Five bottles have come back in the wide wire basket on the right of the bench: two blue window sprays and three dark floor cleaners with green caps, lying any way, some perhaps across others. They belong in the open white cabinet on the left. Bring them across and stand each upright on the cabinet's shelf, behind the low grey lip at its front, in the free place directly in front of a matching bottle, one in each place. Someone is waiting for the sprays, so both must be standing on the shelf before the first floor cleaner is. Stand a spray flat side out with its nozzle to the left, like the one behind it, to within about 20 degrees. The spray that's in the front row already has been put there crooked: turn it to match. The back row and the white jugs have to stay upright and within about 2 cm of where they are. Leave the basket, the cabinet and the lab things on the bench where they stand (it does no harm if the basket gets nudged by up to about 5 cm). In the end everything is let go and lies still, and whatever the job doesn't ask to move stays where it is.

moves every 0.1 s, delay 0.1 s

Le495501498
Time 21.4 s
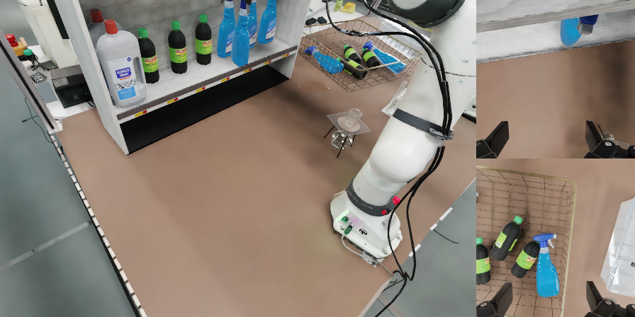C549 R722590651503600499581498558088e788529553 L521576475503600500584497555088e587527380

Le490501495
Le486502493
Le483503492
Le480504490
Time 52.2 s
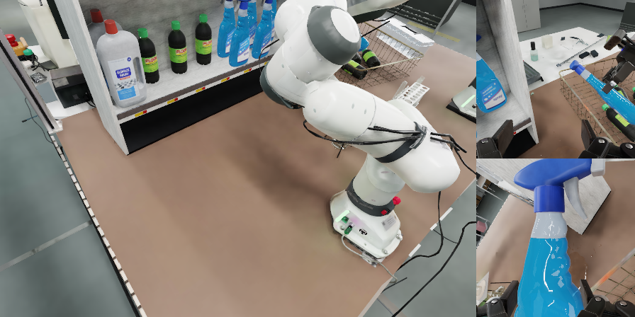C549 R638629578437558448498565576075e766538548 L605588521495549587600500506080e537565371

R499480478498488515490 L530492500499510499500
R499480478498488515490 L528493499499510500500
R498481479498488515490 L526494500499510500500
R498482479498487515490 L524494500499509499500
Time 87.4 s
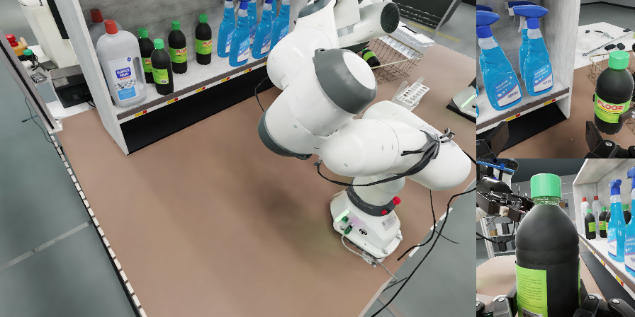C549 R604623524426506433434508574066e750552547 L582602498483549585598499520089e535570340

R492493491501497506490 L524500510499503500500e497498523
R494492492501497505490 L523500510499503500500e497499522
R494493492501498505490 L521499510499503500500
R496494495500498504490 L518500509
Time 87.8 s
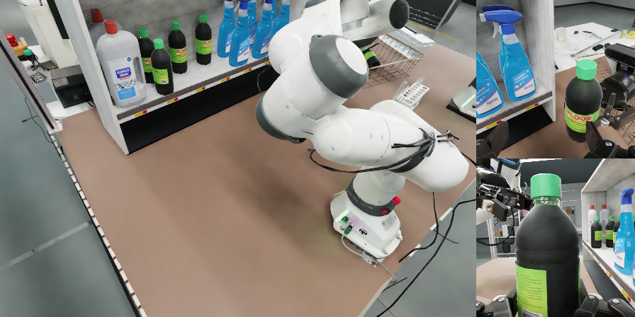C549 R601622520428502430430501572066e747556548 L593601503488549586599500515089e534568349

R498496498 L515501507499502500500
R499495501 L514502506
R499494500 L511502504499502500500
R499494499 L509503503
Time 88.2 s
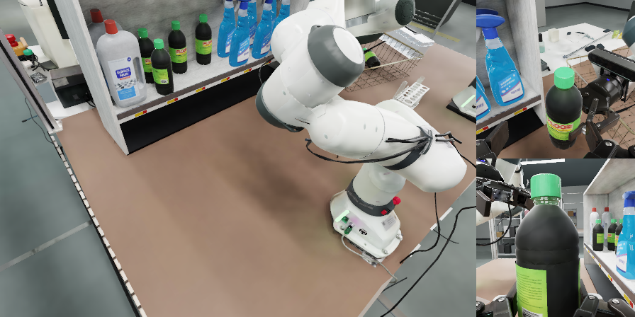C549 R600622519429501430430500571066e746557548 L599600506490549587599500511089e534567355

R500495499 L507502503
R500497500 L506502503499501500500
L505503502
L505504502
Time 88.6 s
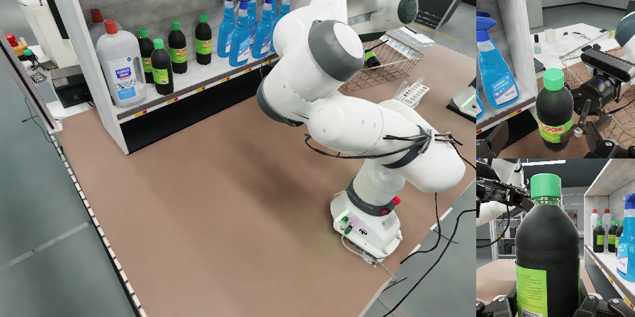C549 R600621519429500429429500571066e746557548 L603599507492549587600500509089e535566358

L505503502499501500500
L506502502
L503503501
L500504500
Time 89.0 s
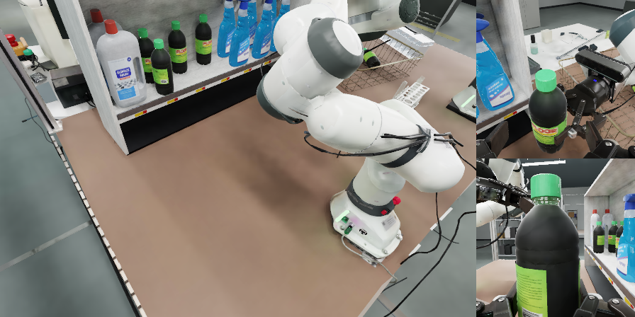C549 R600621519429500429429500571066e746557548 L605599508493549587600500508089e535566360

L498504499
L499504499
L499502499
hold
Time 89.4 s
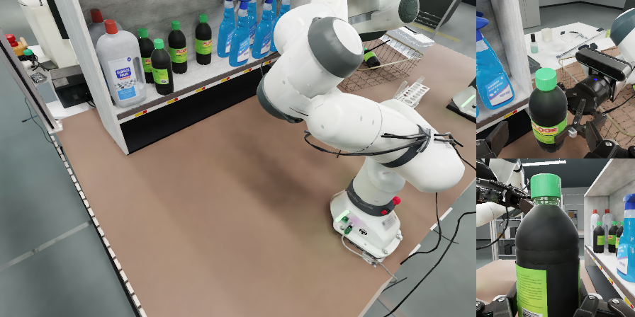C549 R600621519429500429429500571066e746557548 L605599508493549587600500508089e535566361

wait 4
L499503504
L498506509
L497512518
L498515525
L499516527
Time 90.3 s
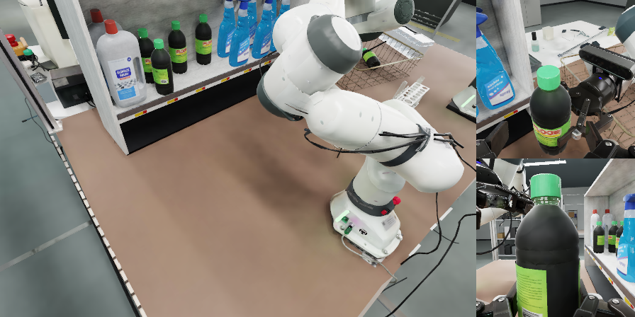C549 R600621519429500429429500571066e746557548 L603603512492550586600500509089e535566364

L499513526
L499512524
L498512524
L500510518
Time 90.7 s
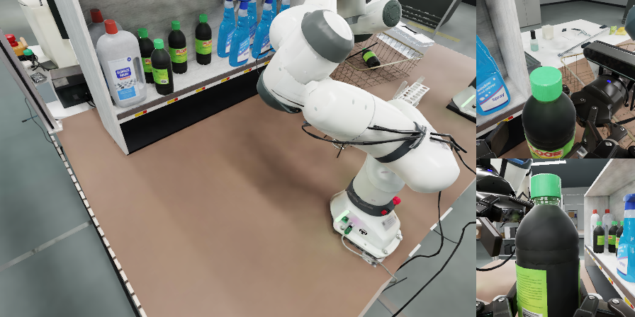C549 R600621519429500429429500571066e746557548 L602609523492550586600500509089e535568373

L501506513
L501502506501500499460
L499501503501500499460
L500501501501501500460
